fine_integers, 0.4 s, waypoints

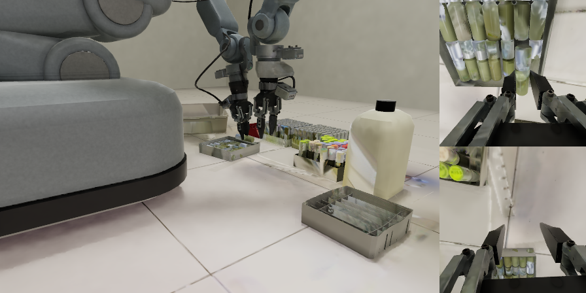R 309 -174 107, 0 0 -100, -97 -22 0, 49. L 356 -12 58, 3 -17 -99, 98 22 0, 19. Camera -275 -802 310, 53 80 -28, 83 -55 0
30870,-17413,10684,24547,-19552,-24,4938,35621,-1218,5791,18746,23487,-1648,1897

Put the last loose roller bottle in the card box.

30871,-17429,10683,24547,-19539,-33,4964,35727,-1267,4639,18818,23401,-1563,676
